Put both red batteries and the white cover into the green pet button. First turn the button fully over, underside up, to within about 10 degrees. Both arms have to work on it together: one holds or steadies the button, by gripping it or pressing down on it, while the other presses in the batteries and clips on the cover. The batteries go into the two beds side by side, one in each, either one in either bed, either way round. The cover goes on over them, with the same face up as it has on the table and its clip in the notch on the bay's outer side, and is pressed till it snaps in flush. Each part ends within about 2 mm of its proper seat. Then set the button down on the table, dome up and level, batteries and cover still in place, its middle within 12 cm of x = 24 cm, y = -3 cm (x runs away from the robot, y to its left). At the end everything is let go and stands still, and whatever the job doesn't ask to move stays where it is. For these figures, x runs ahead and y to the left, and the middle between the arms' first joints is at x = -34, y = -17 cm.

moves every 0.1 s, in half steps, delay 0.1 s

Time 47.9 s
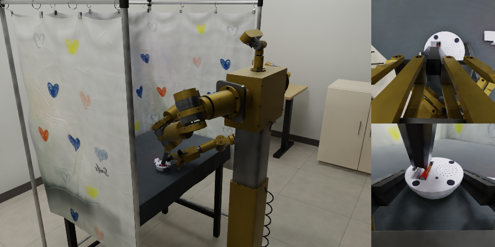C520 R468715654409532473472501596085e618676703 L474708651469593479492519598000e474639613

L500508500
L498508501e487490499
L500508500e484486499
L496504498
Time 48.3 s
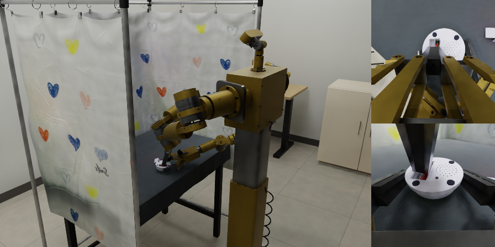C520 R468715654409532473472500596085e618676703 L475709651470593479493519598000e474639613

hold
hold
hold
L500492500
L500482500
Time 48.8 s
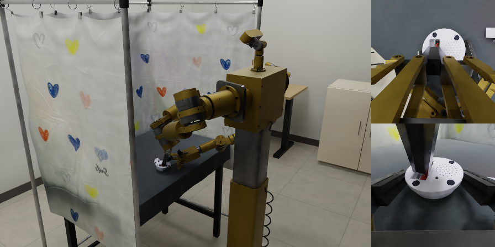C520 R468715654409532473472501596085e618676703 L474709651469593479493519598000e473637613

L503474500
L503470500
L497478517502508499540
L491486531503516498540e482470506
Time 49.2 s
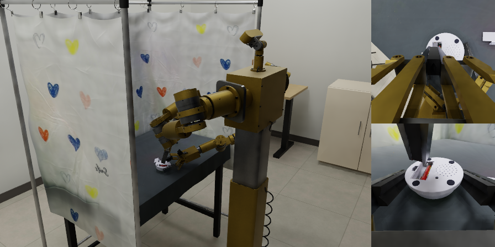C520 R468715654409532473472501596085e618676703 L474704652469593480495519598008e472634614

L481482563506534495540e474462504
L470476591511550495531
L471476610518556494518
L475478619521560495508
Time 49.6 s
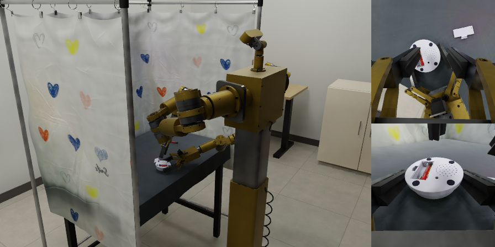C520 R468715654409532473472501596085e618676703 L471701669471596498530511595058e467629614

L482484619525562497500
L489490619528562497500
L497498616530562501500e474530464
L504504615532560504500e479544461
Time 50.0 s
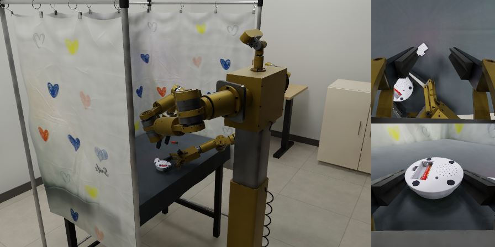C520 R468715654409532473472501596085e618676703 L469698693477594527567495574059e460627610

L521520611531560505500
L522522610533562508500
L530528609535562511500
L534536609536560516500e514552475
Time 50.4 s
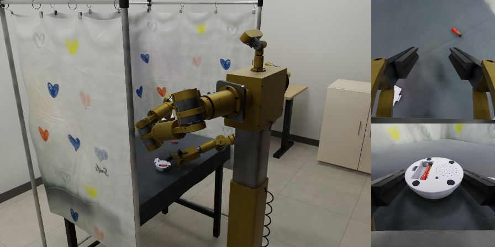C520 R468715654409532473472501596085e618676703 L475700719494581558594485531059e457635603

L540542600533558518500e530546493
L547546589528552519500
L536532563519534513500
L524520540511522509500
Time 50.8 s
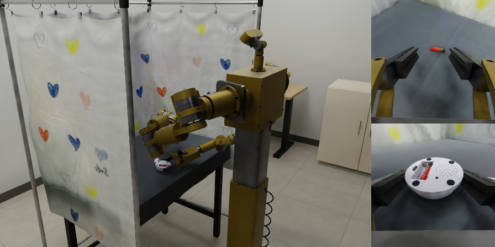C520 R468715654409532473472501596085e618676703 L482707740511566575599497488059e461642602

L511508519505510504500
L501502504
hold
hold
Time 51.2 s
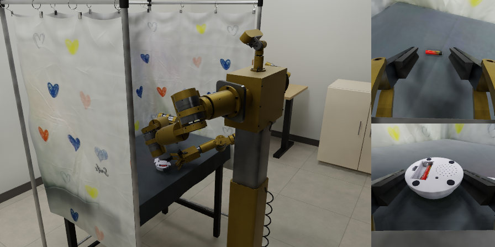C520 R468715654409532473472501596085e618676703 L485709743515563576598500481059e464641604

L503514515
L506530528
L509532530
L510526527
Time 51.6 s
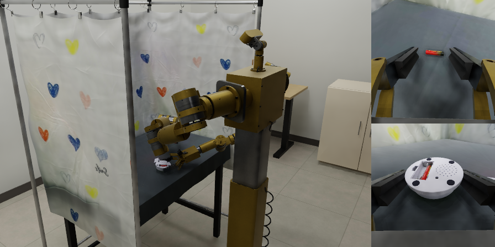C520 R468715654409532473472501596085e618676703 L485713746515564576598500481059e467641607

L509518523
L508512519
L505506511500500500495
L504500505500500500495
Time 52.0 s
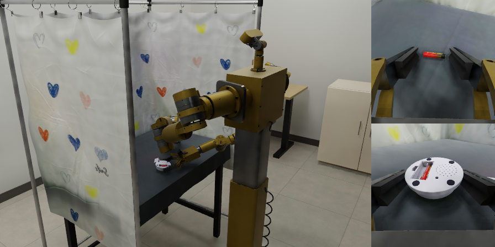C520 R468715654409532473472501596085e618676703 L486717750515564576598500481058e474640612

L501500502500500500493
L500500500500500500493
L502498499500500500493
L500500500500500500493
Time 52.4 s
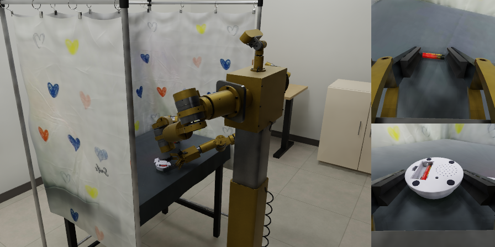C520 R468715654409532473472501596085e618676703 L487717751515564576598500481047e475640613

L500500500500500500493
L500500500500500500493
L500500500500500500493
L500500500500500500495
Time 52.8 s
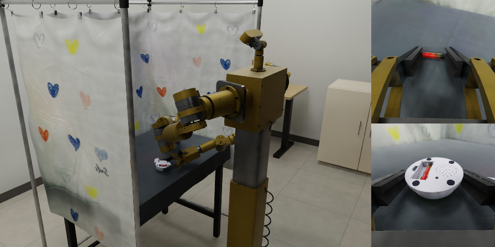C520 R468715654409532473472501596085e618676703 L487717751515564576598500481043e474640613

L500500500500500500495
L500500500500500500507
hold
hold
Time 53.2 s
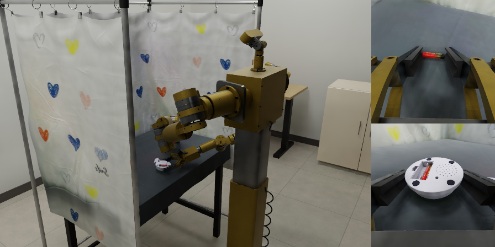C520 R468715654409532473472501596085e618676703 L487717751515564576598500481043e474640613

hold
L498474484498502501500
L498448467498504501500
L493462429485522511500
L499490400471536518500
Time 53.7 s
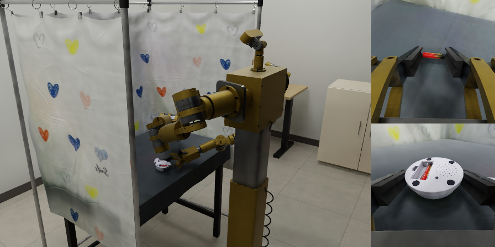C520 R468715654409532473472501596085e618676703 L488712745518567572597501476043e467638610

L498488395468538518500
L504490393468540518500e480456507
L505490395468542518500e496462515
L512492397467540516500
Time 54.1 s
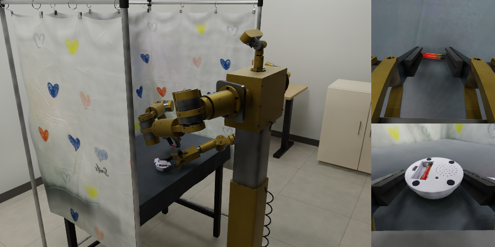C520 R468715654409532473472501596085e618676703 L488713720525585547585504447043e459628609

L511504413472534515500
L507514428478530514500
L504526460489516508500
L503532493
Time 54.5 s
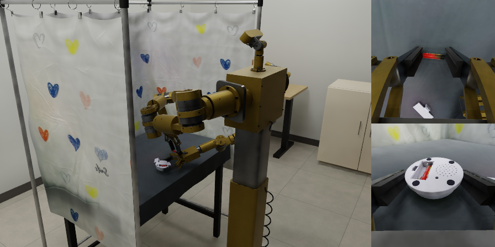C520 R468715654409532473472501596085e618676703 L490714703525594524569500428043e462622613

L502522499500500500514
L503510498499500498512
L500502500500500500508e507508503
hold
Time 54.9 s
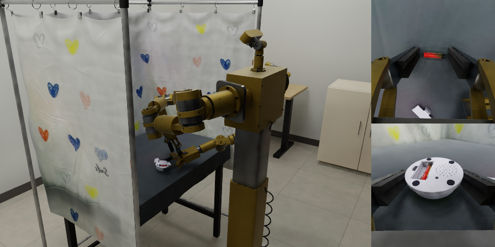C520 R468715654409532473472501596085e618676703 L490717703524594524569501428054e462623614

L504500499
hold
L500476500
L500452500
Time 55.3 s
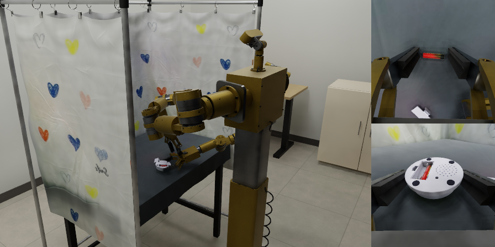C520 R468715654409532473472501596085e618676703 L491717703524594524569500427054e463623614

L497464502
L497486502
hold
hold
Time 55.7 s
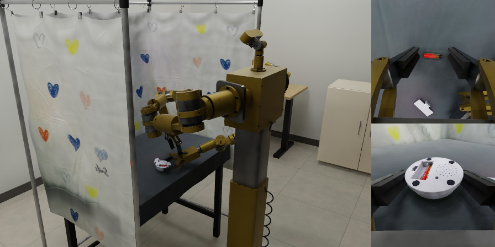C520 R468715654409532473472501596085e618676703 L491712703524594524569501427054e462621614

hold
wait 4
L500498500496490501475
L502496499494478502475
L505492496494458505483
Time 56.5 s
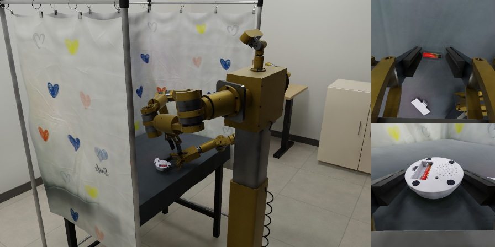C520 R468715654409532473472501596085e618676703 L491711702522595523575498434029e461621614

L504488492492442506500
L503488490496438508500
L504488492499436508500e512518503
L507490490501436509500e521528505
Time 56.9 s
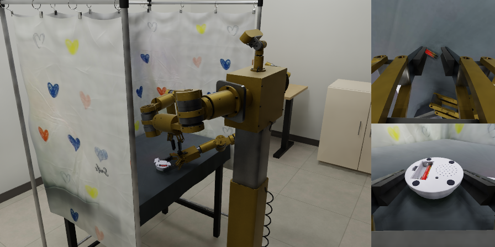C520 R468715654409532473472501596085e618676703 L490709701507596526596501472027e462620614

L517492490505438506500
L515494489509438506500
L512494489514438505500
L513496488517440503500
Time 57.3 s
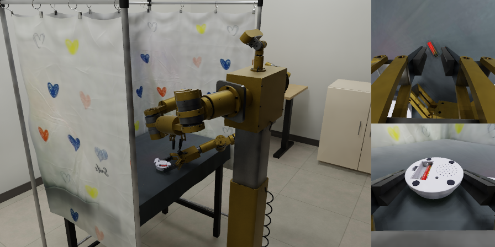C520 R468715654409532473472501596085e618676703 L491706699486594530596506529027e467626616

L512498489518442502500e541546505
L513502491512460499500e534540503
L517504493508474497500
L508500497504486499500
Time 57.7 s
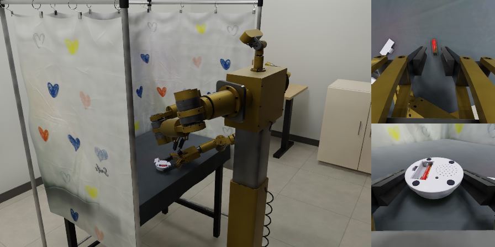C520 R468715654409532473472501596085e618676703 L492706697475591533582502557027e472631616

L506502498
hold
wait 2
L496520505
L494542512
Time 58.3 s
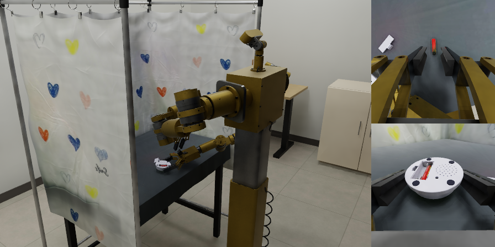C520 R468715654409532473472501596085e618676703 L493707698474591533580501560027e474633617

L493548510
L491544509
L492532506
L494524505
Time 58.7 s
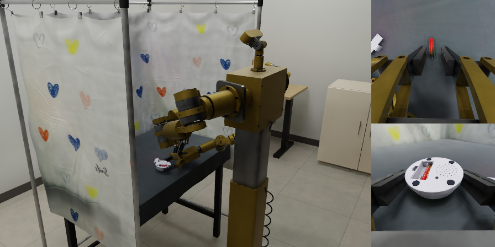C520 R468715654409532473472501596085e618676703 L492715700474591533580501560027e475636616

L497512502500500500495
L497504500500500500495
L500502500500502500490
L500500500500500500490
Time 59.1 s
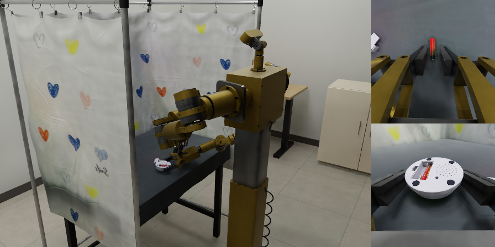C520 R468715654409532473472501596085e618676703 L491717701474591533580501560022e475637615

L500500500500500500490
L500500500500500500492
L500500500500500500494
L500500500500500500495
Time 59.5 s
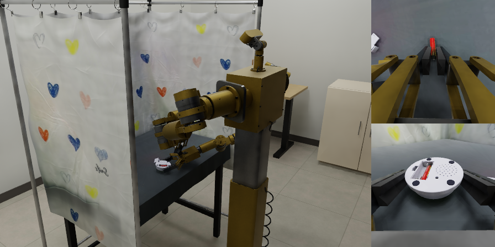C520 R468715654409532473472501596085e618676703 L491717701474591533580501560009e475637615

L500500500500500500495
L500500500500500500495
L500462500500500500505
L500424500
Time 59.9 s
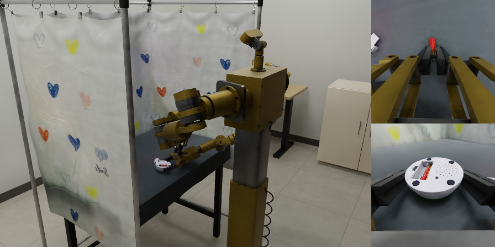C520 R468715654409532473472501596085e618676703 L491716699474591532580502560009e475635616

L499442506
L500480507
hold
hold
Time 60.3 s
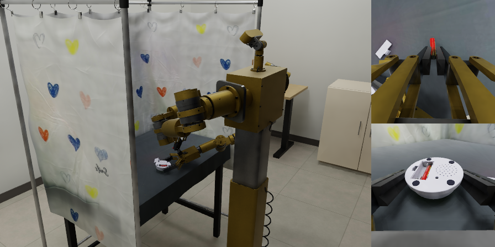C520 R468715654409532473472501596085e618676703 L491707701474591533580501560009e473632617

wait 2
L495496494500506503500
L490492490498510504500
L478484479494522509500
L469476471492534513500
L457472462487546517500
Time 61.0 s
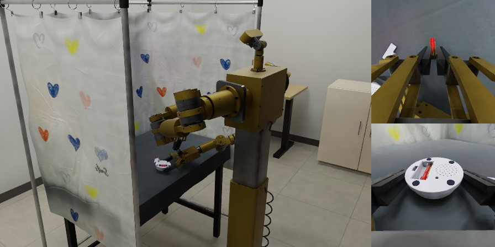C520 R468715654409532473472501596085e618676703 L489706697475591534587506548009e469631615

L453470455484554519500
L452470451483554517500
L454474450483556517500
L456478450482558516500e452484461
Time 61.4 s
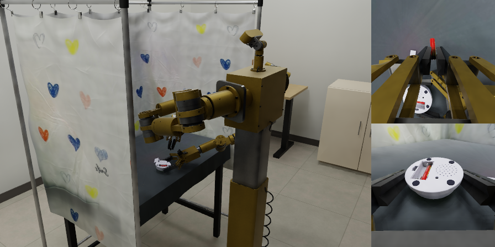C520 R468715654409532473472501596085e618676703 L481700687477592532597522507009e458625609

L461484447478558514500e459486463
L471490447478558511500
L470492448478560511500
L470496445477560509500
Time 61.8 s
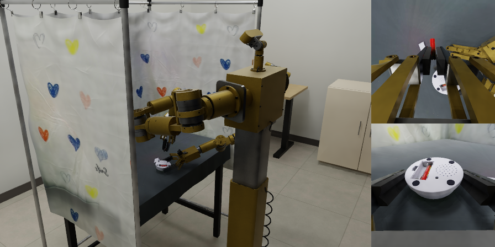C520 R468715654409532473472501596085e618676703 L474698675482595526583528453009e448621601

L475500444477562509500
L479504444477564506500e479500471
L482508441476564505500e484508475
L494518440477566502500
